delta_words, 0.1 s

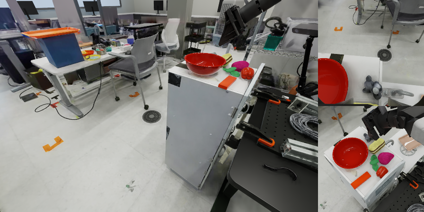R 279 135 608, -63 65 42, 56 0 83, 63. Camera 226, -1 63 78, 100 1 0

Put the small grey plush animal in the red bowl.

R right 1 down 16 tipnear 1 tipright 1 open 1
